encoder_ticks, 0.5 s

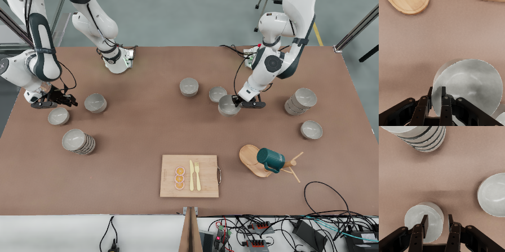R joints -19 -5 -8 -145 11 134 -34, 394 -692 146, -3 16 -99, 1 -99 -16, 41. L joints -11 -5 -18 -142 -11 140 -21, 410 285 166, -1 -13 -99, 2 -99 13, 19. Camera 875 6 1047, -35 0 -94, 0 100 0
1835,1994,1957,404,2171,3576,1657,41,1927,1989,1839,427,1920,3643,1804,19

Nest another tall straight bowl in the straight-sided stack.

1827,1967,1942,259,2176,3707,1602,41,1962,1837,1930,327,1888,3572,1949,0
